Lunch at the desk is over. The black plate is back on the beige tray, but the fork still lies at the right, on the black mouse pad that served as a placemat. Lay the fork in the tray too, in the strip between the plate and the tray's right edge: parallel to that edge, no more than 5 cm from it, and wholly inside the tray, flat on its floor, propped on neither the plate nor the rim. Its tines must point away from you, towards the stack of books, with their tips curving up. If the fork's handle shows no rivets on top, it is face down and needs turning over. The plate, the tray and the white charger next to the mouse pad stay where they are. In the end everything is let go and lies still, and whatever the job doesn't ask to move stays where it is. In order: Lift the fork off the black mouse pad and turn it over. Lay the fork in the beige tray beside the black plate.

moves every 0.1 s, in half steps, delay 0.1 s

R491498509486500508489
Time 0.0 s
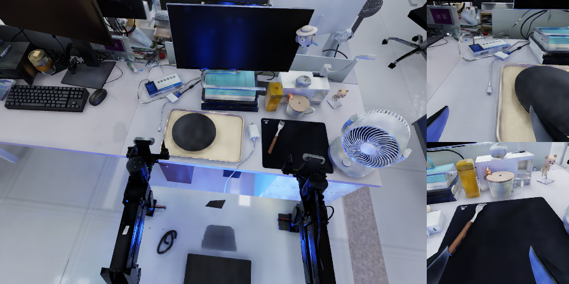C563 R597715347511529595599509486088 L444713363506523597600498495088

R484494519470502516489
R471480545453508524483
R464476567439512528489
R456498583430518523483
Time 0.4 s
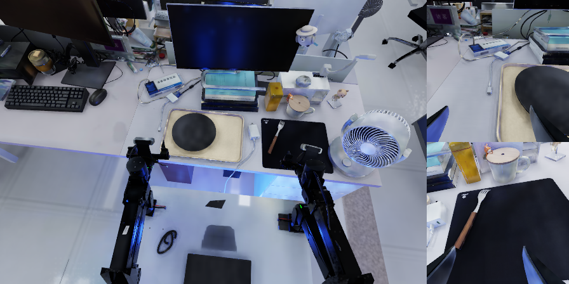C563 R593715352508554584597515481071 L444713363506523597600498495088

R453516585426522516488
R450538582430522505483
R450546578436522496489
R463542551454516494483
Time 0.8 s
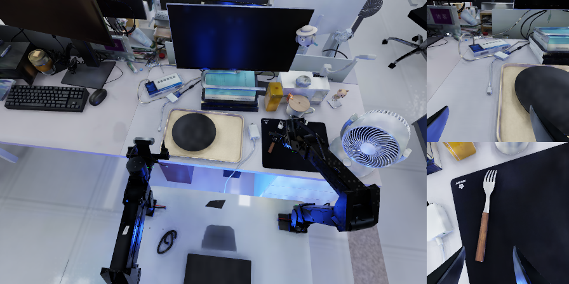C563 R582721373511589545593507463048 L444713363506523597600498495088

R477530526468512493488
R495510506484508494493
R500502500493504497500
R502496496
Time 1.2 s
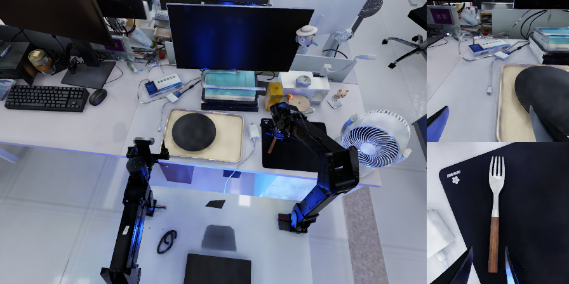C563 R579725376515594531591499458036 L444713363506523597600498495088

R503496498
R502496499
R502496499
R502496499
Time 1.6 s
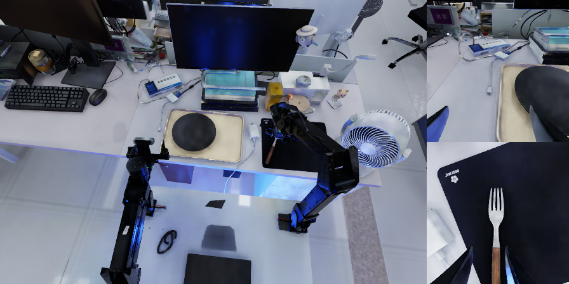C563 R579725376516594531591499458036 L444713363506523597600498495088

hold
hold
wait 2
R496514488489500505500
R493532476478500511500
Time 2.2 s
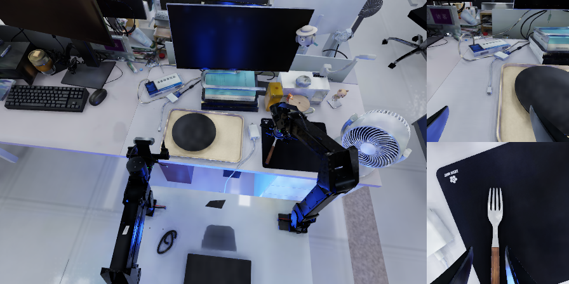C563 R579725376516594530591498458036 L444713363506523597600498495088

R489554461463500517500
R488566452455500522500
R488560459458500520500
R488552466464500518500
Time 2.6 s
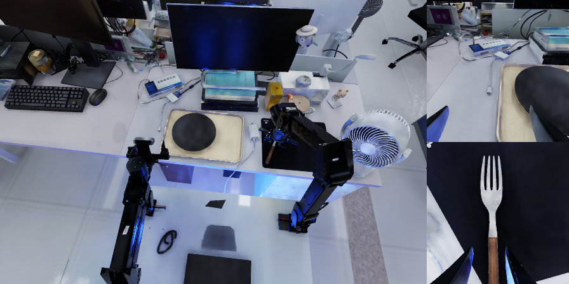C563 R577735369505600506590498456036 L444713363506523597600498495088

R493534480481498511500
R495524489490498507500
R497514495497498502491
R498512497497498502491
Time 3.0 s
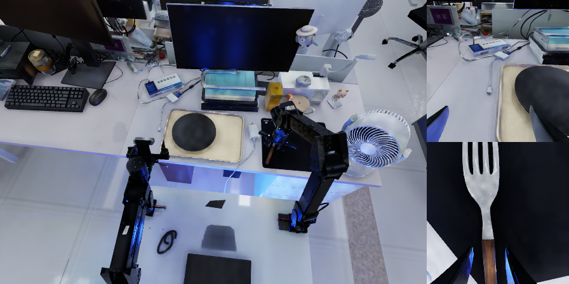C563 R577740367501600498590498457032 L444713363506523597600498495088

R498508497500500503495
R499508496
R499506496
R498504497
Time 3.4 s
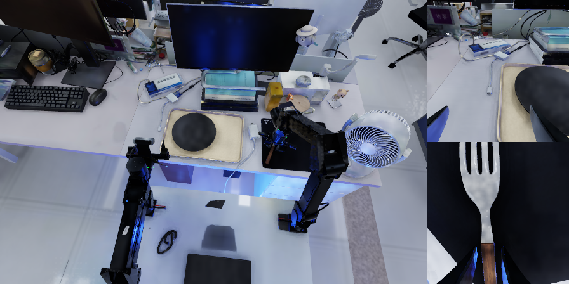C563 R577741367501600498590498457028 L444713363506523597600498495088

hold
hold
hold
hold
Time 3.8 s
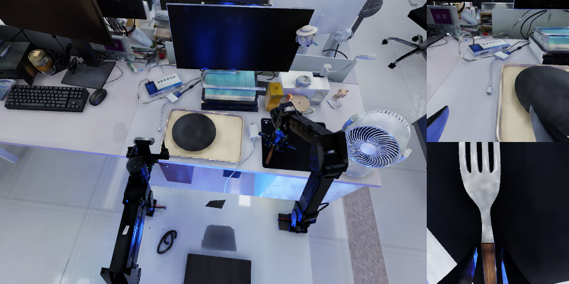C563 R576741366501600498590499457028 L444713363506523597600498495088

hold
hold
R500500500498498501472
R500500500500498500472
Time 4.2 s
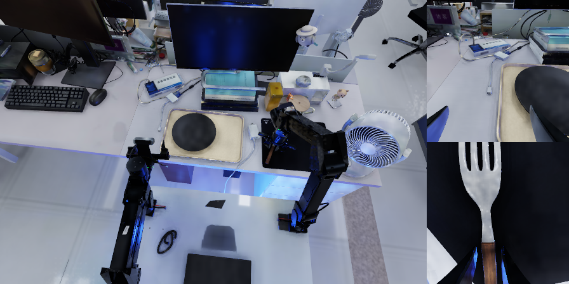C563 R576741366500600498590499457021 L444713363506523597600498495088

R500500500499500498485
R500500500499500498487
R502500499500500500487
R502500499500500500487
R497484500 L511492502500504493494
R496468501 L522482504500510486494
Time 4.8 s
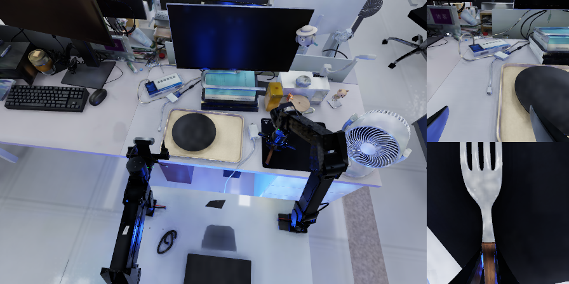C563 R576741366500600497590499457013 L445713363506524597600497494086

R487432502512510516490 L551456513500522466491
R476406505526518533490 L577434519503532449494
R460400506538522557490 L599420523498542435491
R453408509544524569490 L608416521493548429493
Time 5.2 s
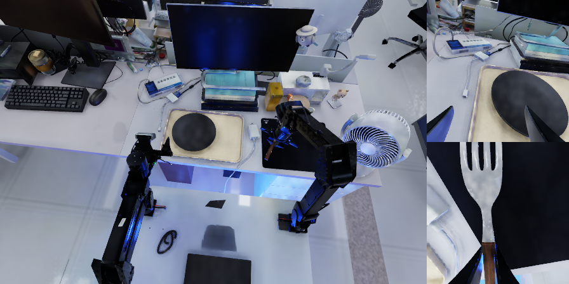C563 R573726367483598512585521451013 L457706366529523593593470478075

R439418514544518579490 L614418519485550427490
R429420521545510584490 L615422516478554427493
R419428521541498586490 L615432514470556430491
R415430521543488587490 L615440509465558434494
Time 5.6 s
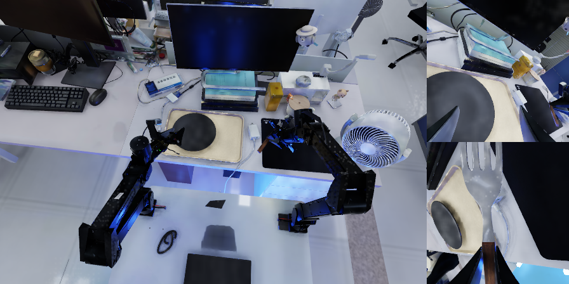C563 R562713368442572538557569455013 L478695370566516574559429462063

R406434520539474585490 L612456502458562441491
R402434518539464583490 L608468497453564448494
R396438515538452571490 L598488489448564458491
R394440509537446559490 L589500481447564464493
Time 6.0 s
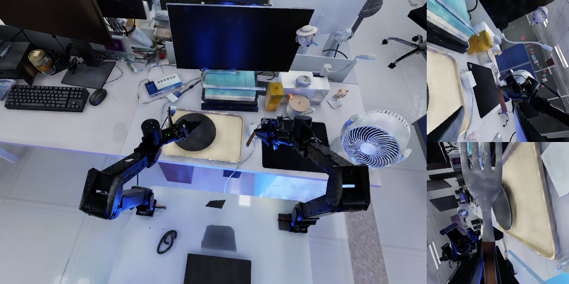C563 R544706372410527534519595477013 L498693371592508538518405475052

R403446505533450543490 L569512476454556474490
R415452501528458529490 L551514476463548482493
R443462499520472518490 L532508482476532490491
R462474498514482510490 L520504486485520493494
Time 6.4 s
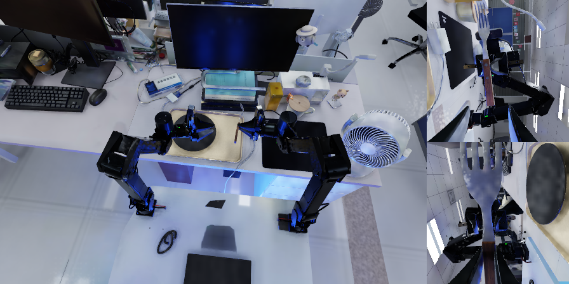C563 R529700373401504513503600493013 L509697368599502510502400498041

R483484497508492504490 L510498493495510496500
R490490497506496501490 L503496498
R498494497 L502494499
R498494497 L502496499
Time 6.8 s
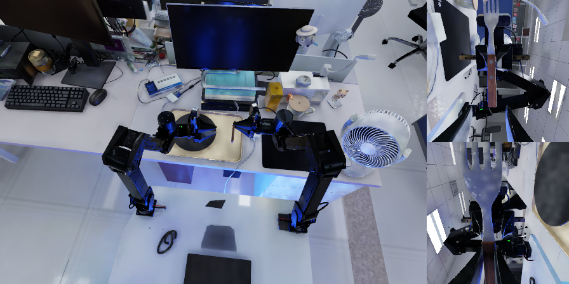C563 R526699374400502509501600495013 L510697367600501504501400503037

R498494497 L502496499
R498492497 L500496500
R498492497
R499494498
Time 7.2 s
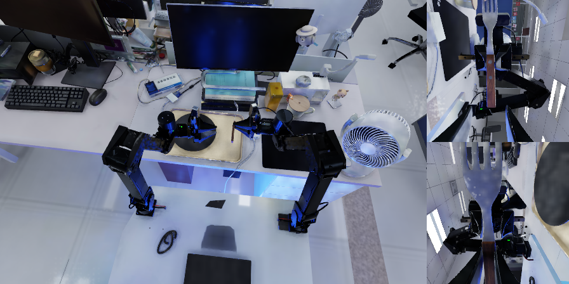C563 R526698373400502508501600496013 L511697366600500504500400502037

R499496498
hold
hold
hold
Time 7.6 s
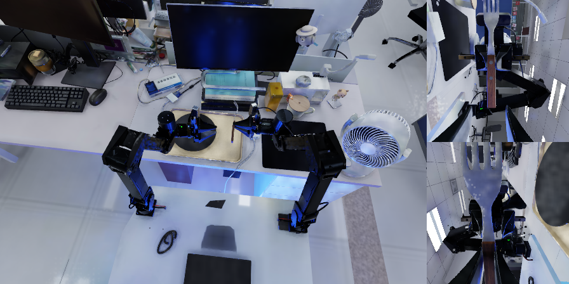C563 R526698373400501508501600497013 L511697366600500504500400502037

L518500497500506500500
L534502496500512500500
L551502493500518500500
L560504492498520501500
L556504489498520501500
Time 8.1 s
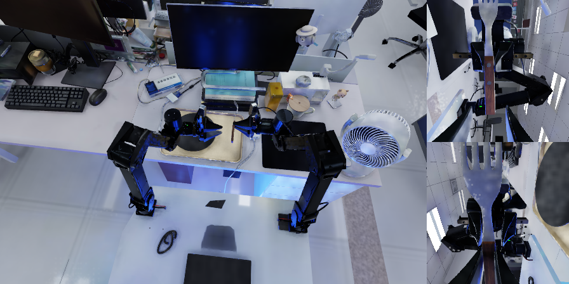C563 R526698373400501508501600497013 L519696366600500493500400501037

L547506491498516501500
L533506494498508501500
L524504495
L513502501500500500490
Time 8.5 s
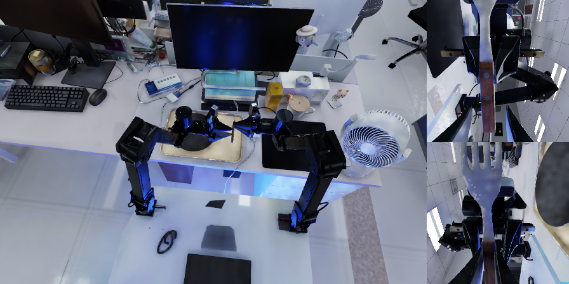C563 R526698373400501508501600497013 L526697364599500485500400502037

L508502501500498500490
L502502503500498500495
hold
hold
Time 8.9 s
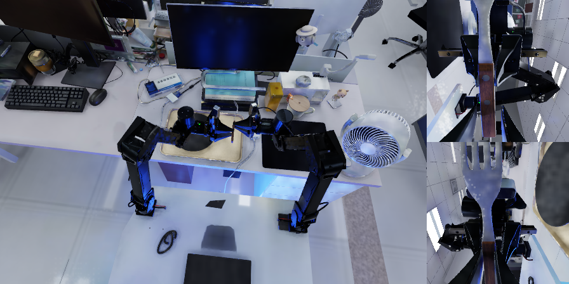C563 R526698373400501508501600497013 L527697364599500485500400502027

hold
hold
L501500502498498501473
L500500500498500501473
L500500500500500500486
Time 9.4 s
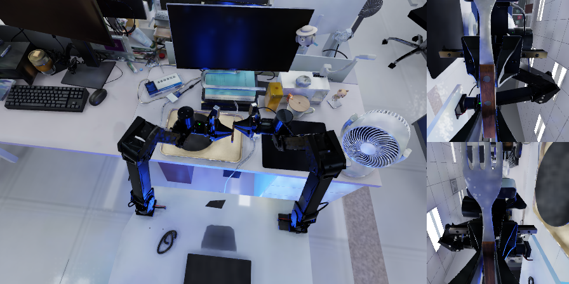C563 R526698373400501508501600497013 L527697364599500485500400502015

L500500500500500500486
L500500500500500500487
R500500500500500500527
R500500500500500500527
R500500500500500500521
R500500500498500501505
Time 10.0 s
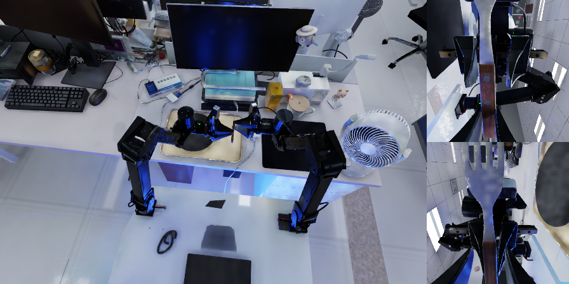C563 R526698373400501508501600497039 L527697364599500485500400502014

hold
hold
hold
R514504500
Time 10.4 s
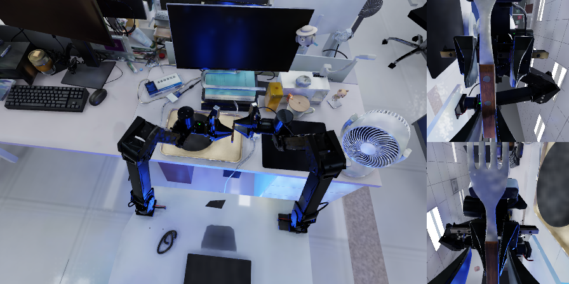C563 R526697373400501508501600498039 L527697364599500485500400502014

R529504499
R554502496 L507506507495494506490
R573498495 L516514513490488514490
R565466498518520497500 L519532516484476536490
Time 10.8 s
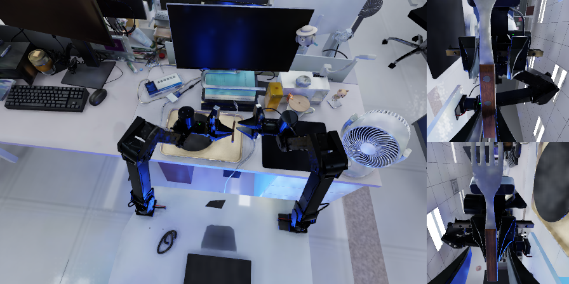C563 R532698373400501508501600496039 L528698365599502488503400505014

R546438502533538494500 L519548516481466556490
R546430502546556485500 L512560514484470578490
R558444503547566479500 L506564508488478587490
R573466495545568470500 L496564501496492594490
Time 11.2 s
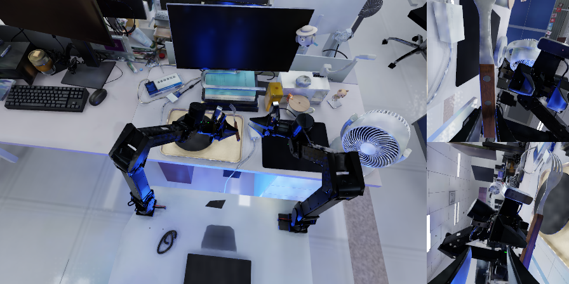C563 R544685371407502537510597520039 L533706369590543506541411518014

R581482489542568463500 L492562496497502596490
R587506480536566454500 L487562495501512598490
R589520473533566450500 L481562491501520598490
R593540468526560447500 L480558490503530594490
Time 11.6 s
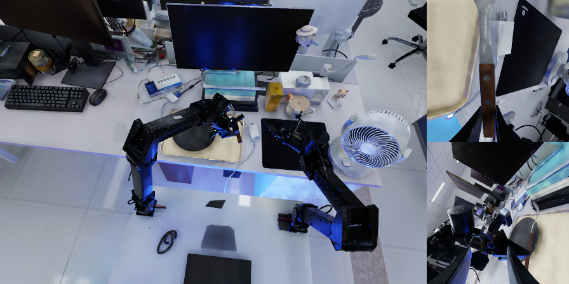C563 R559683366432508573545583533039 L534714371552585504584448514014

R593548466521556446500 L477556489502534592490
R580550470511546450500 L475550489500534579490
R567546474506538457500 L475544489499532567490
R547536484502526469500 L477536492499520540490
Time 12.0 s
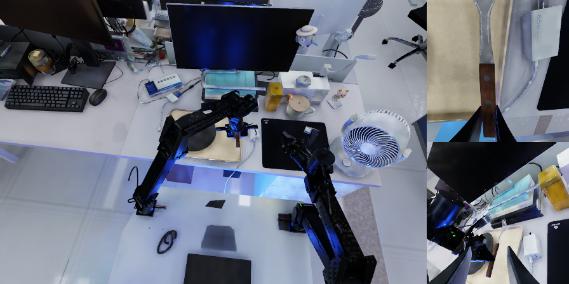C563 R573690359461515591576561523039 L534724371508600500599492494014

R532528490501518480500 L481532494498510521490
R517514496500510490500 L488516496499504508490
R510506500499504496500 L490508500
R504502502 L492502499
